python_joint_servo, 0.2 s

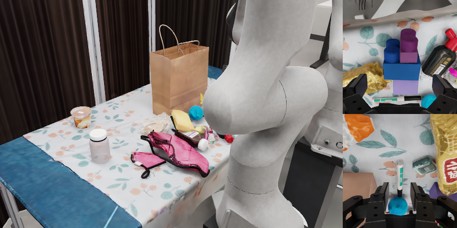R joints 9 15 -25 -141 57 125 -17, 419 -258 84, 0 62 -78, -100 1 0, 30. L joints -22 2 -37 -152 52 159 35, 236 -128 116, 34 -4 -94, 10 99 0, 85. Camera -241 750 616, 61 -62 -49, -71 -71 1
right.servo_j([0.162, 0.260, -0.442, -2.466, 0.995, 2.180, -0.290])
right.gripper.move(0.030)
left.servo_j([-0.382, 0.034, -0.639, -2.659, 0.908, 2.768, 0.603])
left.gripper.move(0.085)

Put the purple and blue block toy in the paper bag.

left.servo_j([-0.380, 0.127, -0.606, -2.622, 1.088, 2.762, 0.472])
